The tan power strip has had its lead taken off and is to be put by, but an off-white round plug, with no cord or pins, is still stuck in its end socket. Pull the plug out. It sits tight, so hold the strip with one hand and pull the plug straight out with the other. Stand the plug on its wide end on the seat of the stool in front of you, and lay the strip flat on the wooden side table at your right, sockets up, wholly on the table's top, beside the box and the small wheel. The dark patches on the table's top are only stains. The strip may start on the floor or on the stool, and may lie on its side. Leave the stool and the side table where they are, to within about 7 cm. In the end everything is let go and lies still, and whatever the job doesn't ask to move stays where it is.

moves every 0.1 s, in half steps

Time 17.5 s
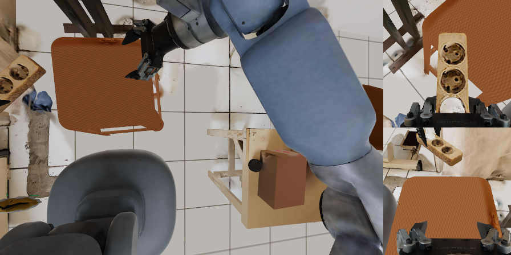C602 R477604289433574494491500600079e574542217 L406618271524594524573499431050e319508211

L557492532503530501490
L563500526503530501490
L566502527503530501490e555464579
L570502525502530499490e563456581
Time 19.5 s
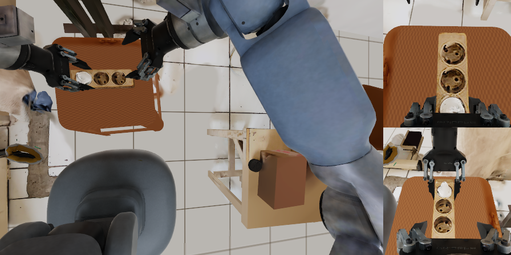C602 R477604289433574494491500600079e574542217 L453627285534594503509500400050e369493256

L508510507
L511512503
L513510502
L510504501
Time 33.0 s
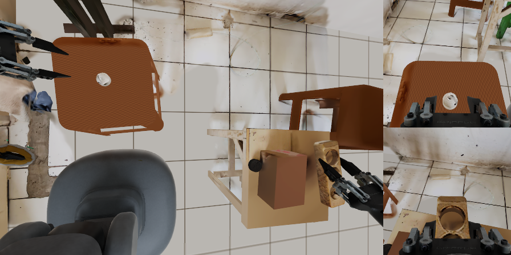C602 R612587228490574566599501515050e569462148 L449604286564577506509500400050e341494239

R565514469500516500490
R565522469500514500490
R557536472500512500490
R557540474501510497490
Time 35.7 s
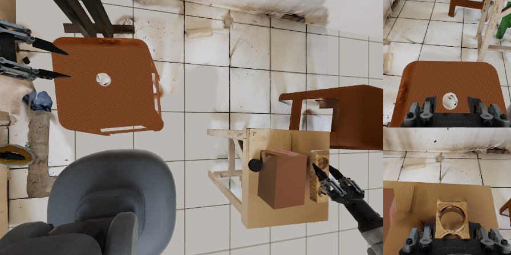C602 R634612218499574567600501501050e583483156 L449604286564577506509500400050e341494239

R502516499
R503514501
R503514501
R502514499
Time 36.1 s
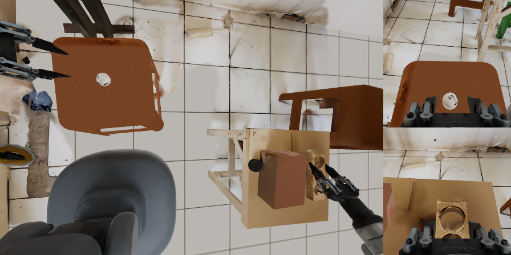C602 R634615218499574567600501501050e584485157 L449604286564577506509500400050e341494239

R502510499e501508490
R502504499e498504489
hold
hold
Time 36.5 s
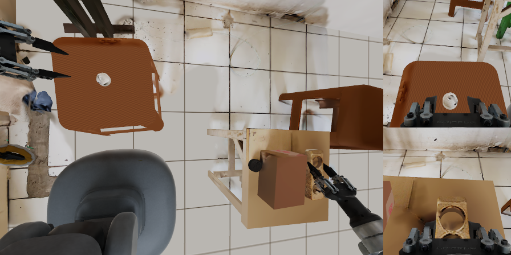C602 R634616219499574567600501501050e584486156 L449604286564577506509500400050e341494239

hold
hold
R502500499500500500527
R500500500500500500527
R500500500500500500523
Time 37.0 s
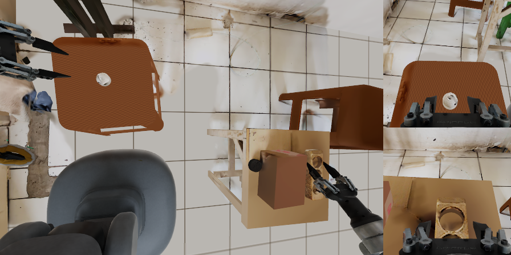C602 R634616218499574567600500500071e584486156 L449604286564577506509500400050e341494239

R497500499500500500508
hold
hold
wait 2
R499480494
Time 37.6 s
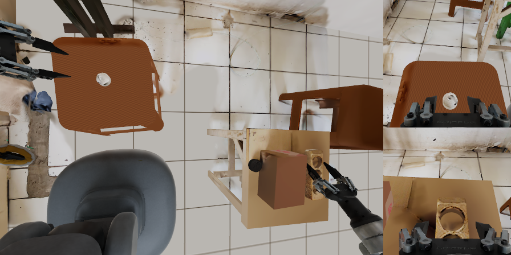C602 R634615218499574567600500500075e583485155 L449604286564577506509500400050e341494239

R500458488
R503444485
R498442485
R498438485
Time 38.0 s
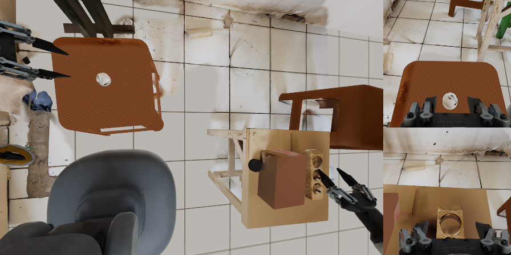C602 R634603215500574567600500500075e579478151 L449604286564577506509500400050e341494239

R498436485
R499436487
R497438488
R498464492
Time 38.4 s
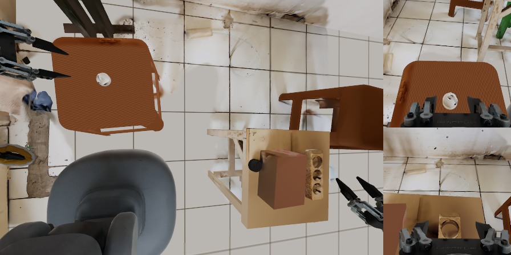C602 R634592213500574567600500500075e574470147 L449604286564577506509500400050e341494239

R498490497
R496502500
hold
hold
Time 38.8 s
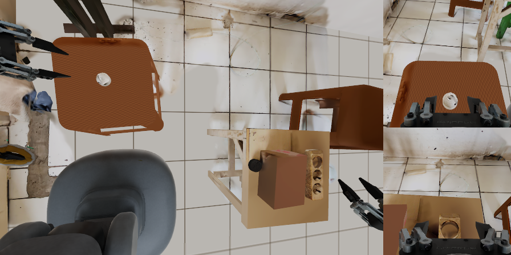C602 R634590213500574567600500500075e573469147 L449604286564577506509500400050e341494239

hold
hold
hold
hold
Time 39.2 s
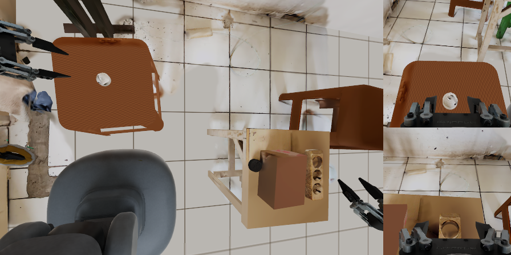C602 R634590213500574567600500500075e573469147 L449604286564577506509500400050e341494239

hold
hold
hold
hold
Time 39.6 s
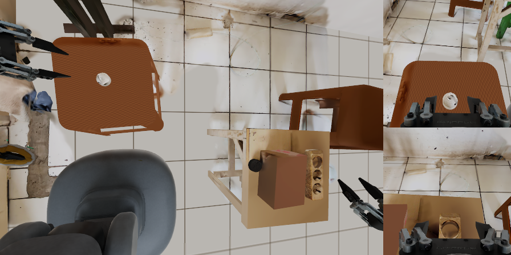C602 R634590213500574567600500500075e573469147 L449604286564577506509500400050e341494239

hold
hold
hold
hold
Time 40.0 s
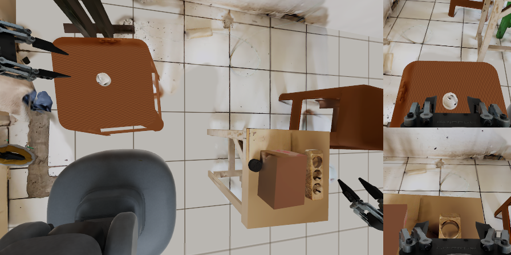C602 R634590213500574567600500500075e573469147 L449604286564577506509500400050e341494239

done
